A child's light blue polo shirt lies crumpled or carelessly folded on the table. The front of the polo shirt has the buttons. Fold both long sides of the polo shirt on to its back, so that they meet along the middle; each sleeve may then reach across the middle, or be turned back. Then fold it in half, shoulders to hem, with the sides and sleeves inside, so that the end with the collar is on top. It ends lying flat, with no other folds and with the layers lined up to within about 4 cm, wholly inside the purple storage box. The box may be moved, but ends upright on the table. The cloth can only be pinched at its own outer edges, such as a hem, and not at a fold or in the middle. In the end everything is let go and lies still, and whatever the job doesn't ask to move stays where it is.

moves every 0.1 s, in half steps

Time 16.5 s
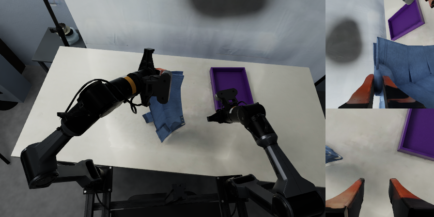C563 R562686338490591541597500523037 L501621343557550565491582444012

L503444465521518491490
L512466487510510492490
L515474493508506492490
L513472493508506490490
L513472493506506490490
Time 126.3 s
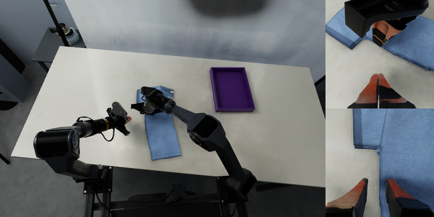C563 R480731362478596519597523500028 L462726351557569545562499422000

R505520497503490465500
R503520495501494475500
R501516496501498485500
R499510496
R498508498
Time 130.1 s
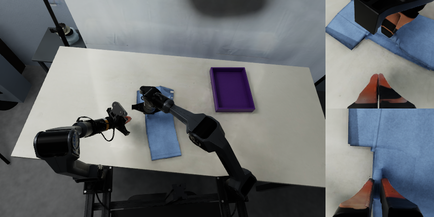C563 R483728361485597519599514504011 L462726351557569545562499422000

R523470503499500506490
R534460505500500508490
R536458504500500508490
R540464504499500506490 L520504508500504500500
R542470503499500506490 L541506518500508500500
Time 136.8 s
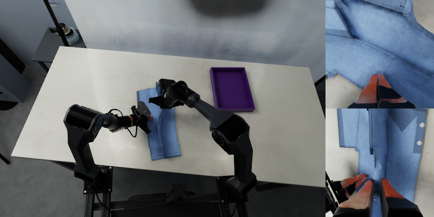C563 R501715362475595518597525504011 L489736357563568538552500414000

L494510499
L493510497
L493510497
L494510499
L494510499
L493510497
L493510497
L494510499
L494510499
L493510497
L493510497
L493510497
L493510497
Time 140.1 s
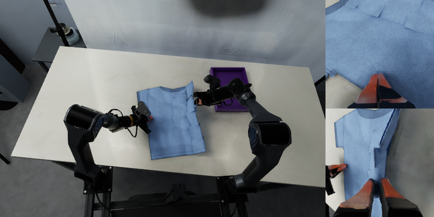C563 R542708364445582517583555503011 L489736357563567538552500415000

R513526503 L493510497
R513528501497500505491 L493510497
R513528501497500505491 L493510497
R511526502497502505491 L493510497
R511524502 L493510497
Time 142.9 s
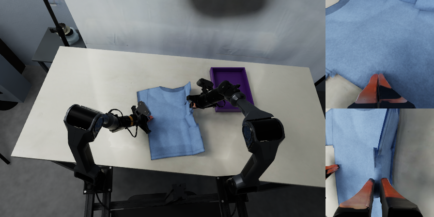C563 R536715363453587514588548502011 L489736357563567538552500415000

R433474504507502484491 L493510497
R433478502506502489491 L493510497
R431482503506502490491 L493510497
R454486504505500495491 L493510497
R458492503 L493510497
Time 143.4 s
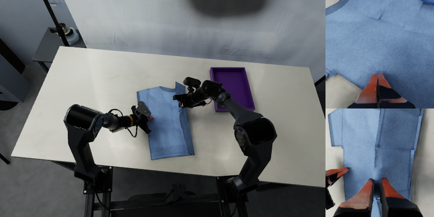C563 R524712363458590516591542502011 L489736357563567538552500415000

R460498503 L493510497
R458500505 L493510497
R466498503 L493510497
R472498504 L493510497
R474498504 L493510497
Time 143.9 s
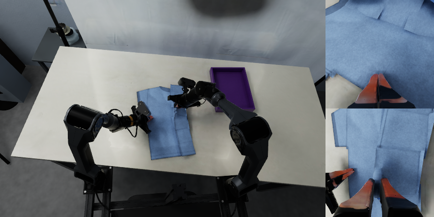C563 R518714363459590515591542502011 L489736357563567538552500415000

R475498506 L493510497
R476498503 L493510497
R476496503 L493508497
R476496503 L493510497
R477496505 L493510497
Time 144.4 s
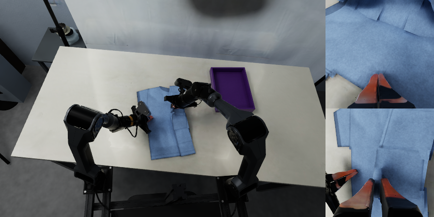C563 R515714362459590515591542501011 L489736357563567538552500415000

R483496506 L493510497
R489494505 L493510497
R493494506 L493510497
R493494506 L493510497
R493494506 L493510497
R493492504 L493510497
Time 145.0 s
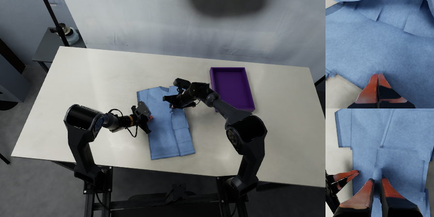C563 R513715363459590516591541502011 L489736357563567538552500415000

R495494503 L493510497
R497496503 L493510497
R498496502 L493510497
L493510497
L493510497
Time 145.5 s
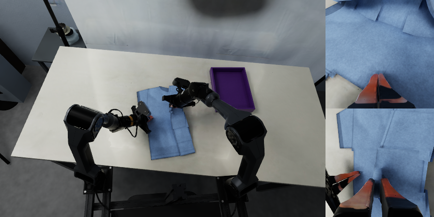C563 R513714363459590517591541502011 L489736357563567538552500415000

L493510497
L493510497
R527494502 L493510497
R556490504 L493510497
R579490503 L493510497
R590490499 L493510497
R589494495497500505491 L493510497
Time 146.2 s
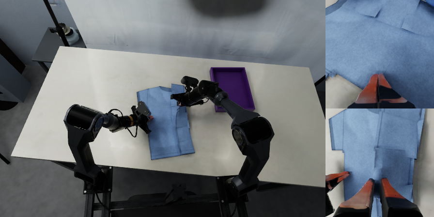C563 R524713365460590518591540503011 L489736357563567538552500415000

R587498493496498509491 L493510497
R584506492495498513491 L493510497
R580514491494498518491 L491510498
R576522490495496524491 L493510497
R569528489494496528491 L493510497
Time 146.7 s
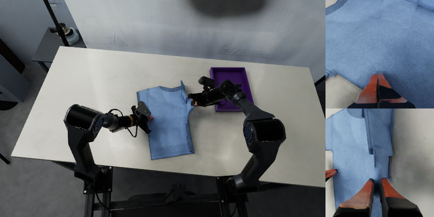C563 R541714366452585518587549503011 L489736357563567538552500415000

R545524488495496522491 L493510497
R534530486493498524491 L493510497
R528530488493498526491 L493510497
R528532488494498528491 L493510497
R522526489495498524491 L493510497
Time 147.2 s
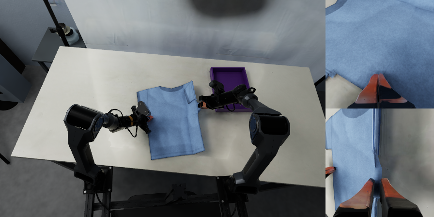C563 R550720366440578517580561503011 L489736357563567538552500415000

R514520489495498524491 L493510497
R508516488496500521491 L493510497
R506516489496500521491 L493510497
R506514489496500519491 L491510498
R506512490496500519491 L491510498
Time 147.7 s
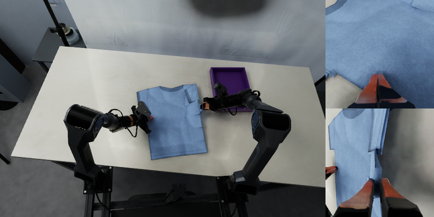C563 R552724366433572517573568503011 L489736357563567538552500415000

R506512490496500519491 L493510497
R506510490498500519491 L493510497
R502506489497500515491 L493510497
R497500488496500511491 L493510497
R495498489496500509491 L493510497
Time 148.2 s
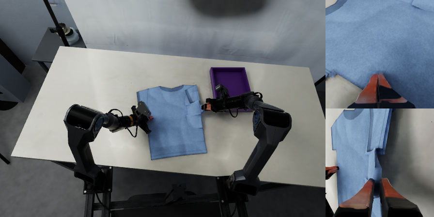C563 R554726367429568518569572502011 L489736357563567538552500415000

R494498489496500509491 L493510497
R495498489496500509491 L491510498
R495498489497500507491 L491510498
R496498491497498507491 L493510497
R497498495 L493510497
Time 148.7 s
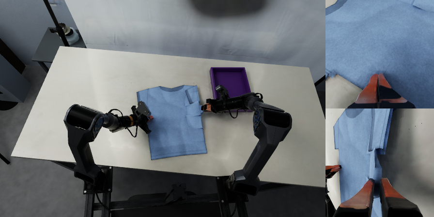C563 R553726365427566516567574502011 L489736357563567538552500415000

L493510497
L493510497
L491510498
L491510498
L493510497
R506490499500500500527 L487480497497498505536
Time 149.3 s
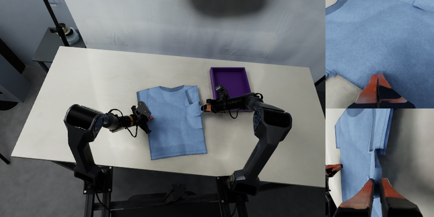C563 R553725365426565516566575501014 L489736357563568538552500415005

R510480498500500500527 L483450496497498505536
R512478499500500498519 L481442496499496504526
R514464499 L477426526510488506507
R516450500 L480402558522482505500
R512454497497498488500 L480390576528476506500
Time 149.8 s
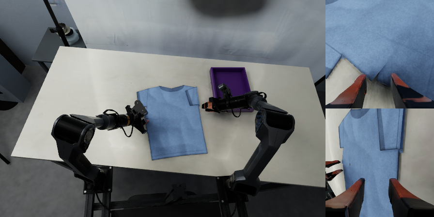C563 R555720365426565516566575500036 L480732356550577540557505418035

R505462495491496479500 L481386584532472507500
R503478493492496481500 L498406564527482500500
R495504495490494474500 L495402554523480501500
R489526498490492465500 L493390553522476499500
R490524502493494469500 L500400547521480495500
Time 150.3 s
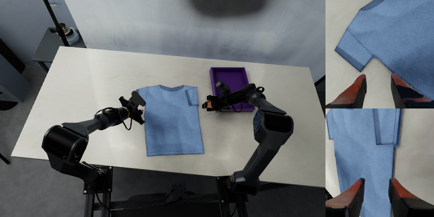C563 R555719363436576507576564498036 L472721365532578554567521429035

R494530511497496466500 L499392533517478494500
R496538517498498462500 L498384519511474495500
R500534518501500465500 L503392514511480494500
R495532524504498464500 L507394494504482489500
R492530530508498463500 L509394476499482488500
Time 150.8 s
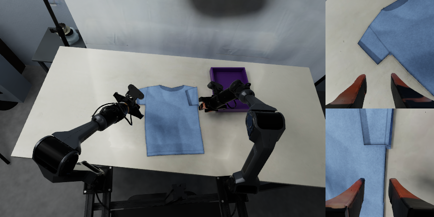C563 R553725364453588503588547499036 L467710364517580557576526441035

R493526534509500465500 L514396472499486486500
R489520541515500466500 L520400461497490484500
R484516549517500466500 L526406449494494481500
R482512549519500467500 L528412449494496481500
R473506553524498470500 L531416444491500479500
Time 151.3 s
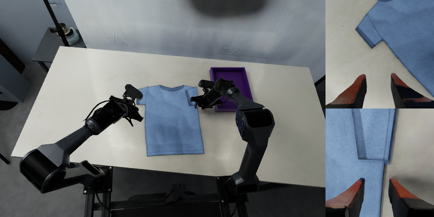C563 R550730370473596507596526503036 L466700352513587547581518445035

R467502556527498474500 L533420444493504479500
R465498557527498476500 L536424447493506479500
R475496544523500483500 L532434468502504479500
R476492540522500487500 L532438477504504481500
R473490537521498491500 L531440481506506480500
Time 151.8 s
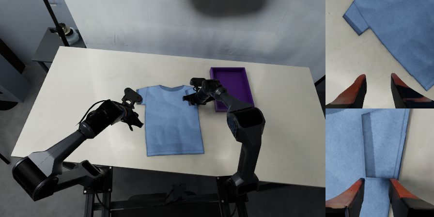C563 R545731376486597518599513507036 L468695341515592536581509442035

R472486539521498493500 L531440481506506480500
R471486535521496493500 L530440485508506480500
R474488532520496496500 L529442492508504480500
R476488530518498496500 L528444496510504481500
R477488527516498497500 L528446496510504481500
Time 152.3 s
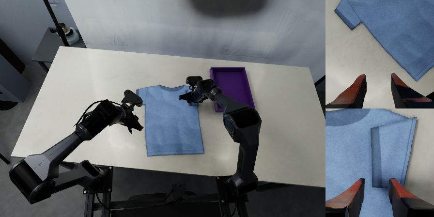C563 R541730380490596524599508509036 L469693336517594531580505440035

R477488527516498497500 L528448496510504481500
R477488527516498497500 L528448498510504481500
R481488525514498497500 L527448502512504481500
R484488522512498499500 L526450507514502481500
R488488519510498500500 L525452511514502481500
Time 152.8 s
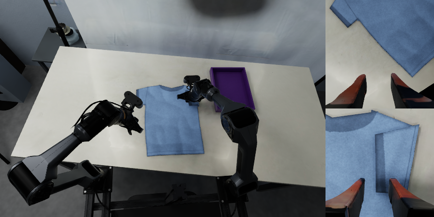C563 R539730381492596527599506510036 L469692333519594528579503439035

R490490519510498500500 L525452513515502482500
R489490517510498500500 L526454515515502482500
R489490517509498502500 L524454515517500482500
R491490514509498502500 L521462514513500485500
R496494509 L517474511510500490500
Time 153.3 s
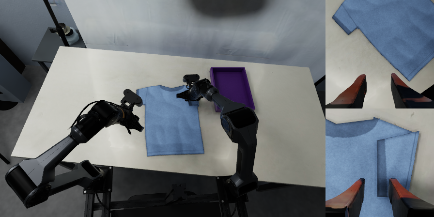C563 R538729383491595531599506511036 L471687334524591533579501439035

R497496505 L510486506505500493500
L505496503
hold
hold
hold
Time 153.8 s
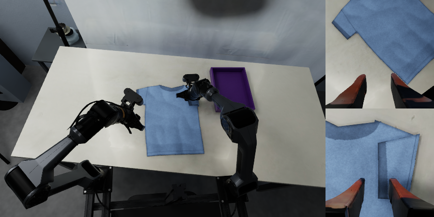C563 R538729384491594532599506511036 L473686335527590534579500438035

hold
R508512488492498493488
R512522481489496488488
R515528476485494487494
R512526479487496488500
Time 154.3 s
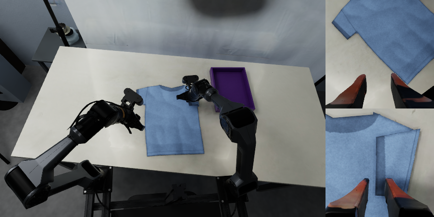C563 R539731382494595529599502513025 L473686335527590534579500438035

R507526486490498494500
R504524491493500497500
R503524493
R503524495
R501526496
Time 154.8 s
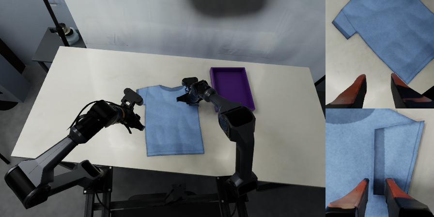C563 R540734381496597526599500514025 L473686335527590534579500438035

R501528496
R501524496
R503518495
R503516495
R503516495
R501516496
R501516496
R501514496
R501514496
R501512496
R501512496
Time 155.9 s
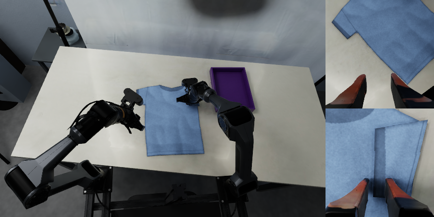C563 R540736381496596526599501514025 L473686335526590534579500438035

R501510496
R501510496
R501510496
R501510496
R503510495
R501510494
R501510494
R501510494
R499490494
R494470493
R490480494
R488488492
R487492497
R491492496
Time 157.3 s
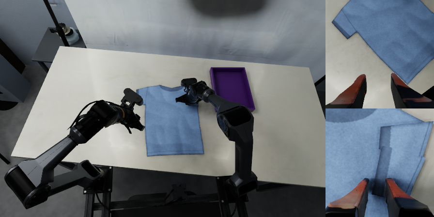C563 R539736381496597525599500514025 L473686335526590534579500438035

R493498495
R495504495
R495510495
R495512495
R495510497
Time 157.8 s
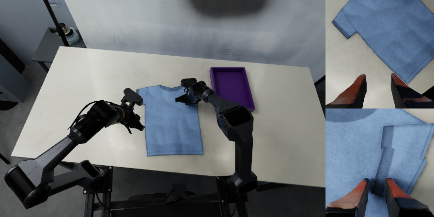C563 R538736381496597526599501514025 L473686335526590534579500438035

R495510495
R497510495
R497510495
R497510495
R499510494
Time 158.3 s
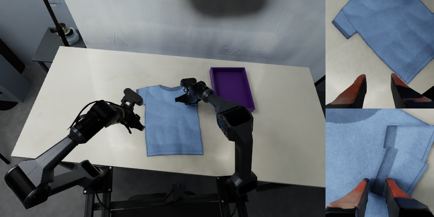C563 R538736381496596526599501514025 L473686335526590534579500438035

R499510494
R498510492
R500510492
R500510492
R500510492
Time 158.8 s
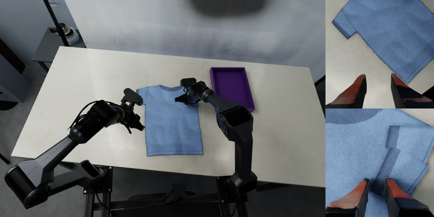C563 R538736381495596527599501514025 L473686334526590534579500438035

R500510492
R500510492
R500510492
R500510492
R500510492
R498490490
R494470491
R490480490
R488488490
R489494494
R491494498
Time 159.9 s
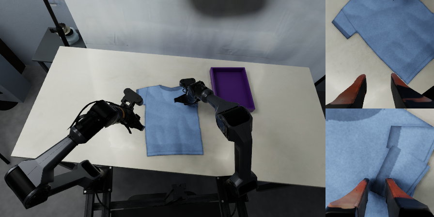C563 R537736380496597525599500514025 L473686334526590534579500438035

R493498497
R493504497
R493510495
R493512495
R493510495
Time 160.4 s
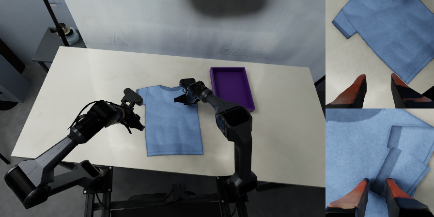C563 R537736381496597526599501513025 L473686334526590534579500438035

R493510495
R495510495
R495510495
R495510495
R494510493
R494510493
R494510493
R496510493
R496510493
R496510493
R496510493
R496510493
R496500493
R496488493
R496490493
R496490493
R496492493
R496492493
R496492493
R496492493
R496492493
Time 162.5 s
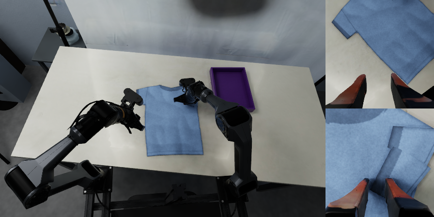C563 R536736381496597526599501513025 L473686334526590534579500438035

R495492495
R497492497
R498492500
R500494502
R500494502
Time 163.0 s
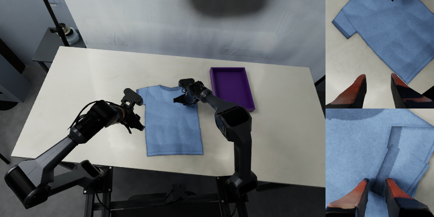C563 R536736380496597525599500514025 L473686334526590534579500438035

R501494504
R501494504
R500494502
R500494502
R500494502
R500496502
R500496502
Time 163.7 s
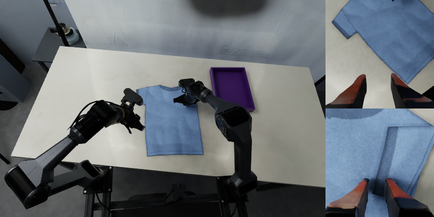C563 R536735380497597524599500514025 L473686334526590534579500438035

hold
hold
hold
hold
R498500502502500500476
